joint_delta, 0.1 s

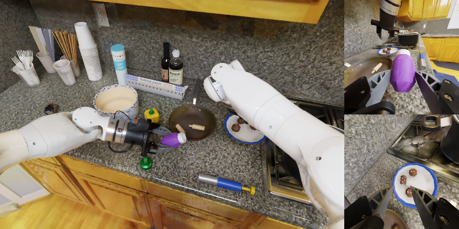R joints 17 -78 -21 -57 170 -18 -75, 673 -168 127, 51 -35 -79, -82 -48 -32, 38. L joints -9 -34 36 -80 -83 -19 -52, 498 80 86, 17 -94 -31, -99 -16 -4, 50. Camera 87 -15 668, 68 15 -72, 21 -98 0

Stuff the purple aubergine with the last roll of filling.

R460490541526465499486499 L518485494516490477489458
